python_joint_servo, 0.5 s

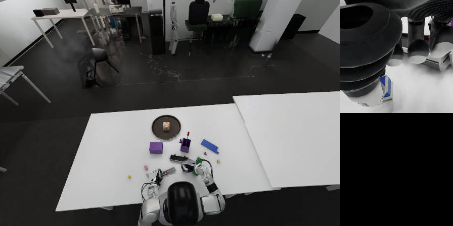R joints 1 -29 12 -20 -40 -4 52, 237 -60 34, -28 40 -87, -85 -53 3, 15, tips -5 -87 128, -7 -115 129, 4 -79 86, 19 -84 84, 33 -87 74. L joints 31 19 -26 -37 55 33 -9, 224 103 20, 30 -52 -80, 94 31 15, 18, tips -10 81 133, -13 112 133, -1 79 85, 14 83 83, 28 83 77. Camera -73 42 1062, 64 -2 -77, -6 -100 -2
right.servo_j([0.021, -0.505, 0.211, -0.351, -0.690, -0.076, 0.908])
right.gripper.move(0.015)
right.move_thumb(-0.005, -0.087, 0.128)
right.move_index(-0.007, -0.115, 0.129)
right.move_middle(0.004, -0.079, 0.086)
right.move_ring(0.019, -0.084, 0.084)
right.move_little(0.033, -0.087, 0.074)
left.servo_j([0.539, 0.340, -0.461, -0.639, 0.965, 0.576, -0.163])
left.gripper.move(0.018)
left.move_thumb(-0.010, 0.081, 0.133)
left.move_index(-0.013, 0.112, 0.133)
left.move_middle(-0.001, 0.079, 0.085)
left.move_ring(0.014, 0.083, 0.083)
left.move_little(0.028, 0.083, 0.077)

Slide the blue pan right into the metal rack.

right.servo_j([0.034, -0.500, 0.234, -0.287, -0.712, -0.118, 0.850])
right.gripper.move(0.000)
left.servo_j([0.549, 0.338, -0.466, -0.632, 0.958, 0.579, -0.173])
left.gripper.move(0.000)
left.move_thumb(-0.010, 0.080, 0.133)
left.move_index(-0.013, 0.111, 0.133)
